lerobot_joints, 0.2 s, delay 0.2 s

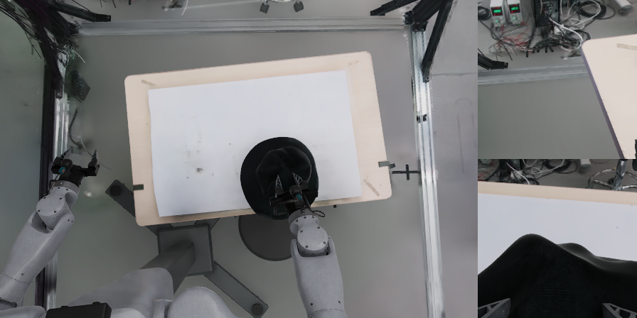R joints -29 31 -19 -116 79 -8 8, 293 -460 288, 78 9 -62, 10 -99 -1, 42. L joints 96 -47 -63 -107 -48 24 25, 454 205 175, 80 -11 -59, -15 -99 -3, 83. Camera 257 -310 1391, 9 -1 -100, -11 -99 0
{"right_j1.pos": -28.9, "right_j2.pos": 30.7, "right_j3.pos": -18.7, "right_j4.pos": -115.9, "right_j5.pos": 78.6, "right_j6.pos": -7.7, "right_j7.pos": 8.3, "right_grip.pos": 51, "left_j1.pos": 96.1, "left_j2.pos": -46.6, "left_j3.pos": -63.1, "left_j4.pos": -107.5, "left_j5.pos": -47.5, "left_j6.pos": 24.1, "left_j7.pos": 24.7, "left_grip.pos": 100}

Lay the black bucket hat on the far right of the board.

{"right_j1.pos": -28.5, "right_j2.pos": 27.9, "right_j3.pos": -19.0, "right_j4.pos": -114.2, "right_j5.pos": 78.9, "right_j6.pos": -7.8, "right_j7.pos": 7.5, "right_grip.pos": 0, "left_j1.pos": 96.1, "left_j2.pos": -46.6, "left_j3.pos": -63.1, "left_j4.pos": -107.5, "left_j5.pos": -47.5, "left_j6.pos": 24.1, "left_j7.pos": 24.7, "left_grip.pos": 100}
